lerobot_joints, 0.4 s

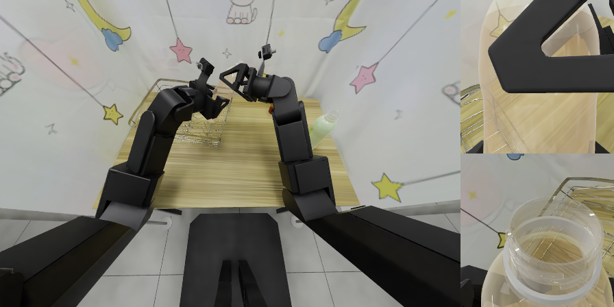R joints -27 -1 14 -97 -61 -4 58, 619 25 264, 50 85 -13, 55 -43 -71, 81. L joints 24 -16 -19 107 30 -21 -53, 595 55 229, 68 -64 -35, -72 -68 -14, 58. Torso joints 80. Base. Camera 217 26 508, 50 0 -87, -1 -100 0
{"right_j1.pos": -27.3, "right_j2.pos": -1.2, "right_j3.pos": 13.5, "right_j4.pos": -97.5, "right_j5.pos": -61.4, "right_j6.pos": -3.6, "right_j7.pos": 58.4, "right_grip.pos": 81, "left_j1.pos": 24.3, "left_j2.pos": -15.9, "left_j3.pos": -18.5, "left_j4.pos": 106.9, "left_j5.pos": 30.3, "left_j6.pos": -21.2, "left_j7.pos": -53.4, "left_grip.pos": 58, "t1.pos": 80.0, "forward.pos": 0.0, "left.pos": 0.0, "turn_left.pos": 0.0}

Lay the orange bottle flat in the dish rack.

{"right_j1.pos": -25.3, "right_j2.pos": 1.6, "right_j3.pos": 10.8, "right_j4.pos": -101.7, "right_j5.pos": -63.8, "right_j6.pos": -4.6, "right_j7.pos": 61.9, "right_grip.pos": 100, "left_j1.pos": 24.3, "left_j2.pos": -15.9, "left_j3.pos": -18.5, "left_j4.pos": 106.9, "left_j5.pos": 30.3, "left_j6.pos": -21.2, "left_j7.pos": -53.4, "left_grip.pos": 53, "t1.pos": 80.0, "forward.pos": 0.0, "left.pos": 0.0, "turn_left.pos": 0.0}
